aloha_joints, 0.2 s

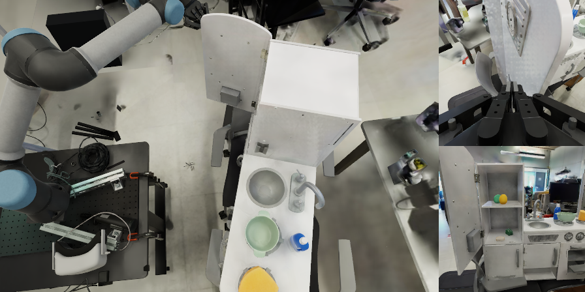R joints -136 -39 40 -100 -141 79, 646 547 387, 61 -49 -62, -63 -78 0, 2. Camera 633 -270 1133, 3 41 -91, 100 -7 0
[-2.369, -0.685, 0.698, -1.738, -2.468, 1.376, 0.02]

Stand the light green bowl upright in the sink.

[-2.382, -0.787, 0.911, -1.918, -2.466, 1.288, 0.01]
